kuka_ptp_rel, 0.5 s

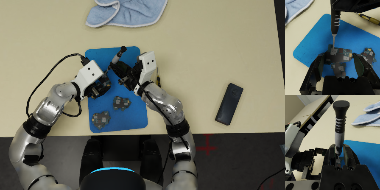R joints -48 -18 7 -4 65 50 -10, 380 12 141, 68 67 -28, 51 -72 -47, 14. L joints -56 49 -30 -4 -42 57 -28, 348 54 69, 42 -62 -66, -82 -57 2, 58. Camera 154 -1 855, 18 -9 -98, -2 -100 9

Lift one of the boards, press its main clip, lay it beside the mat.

R: PTP_REL {A1 -0.92, A2 -7.89, A3 -6.24, A4 0.74, A5 5.51, A6 5.48, A7 3.84}
R: GRIP(0.0)
L: PTP_REL {A1 0.58, A2 4.07, A3 0.35, A4 5.76, A5 1.78, A6 -5.72, A7 -5.13}
L: GRIP(43.9)
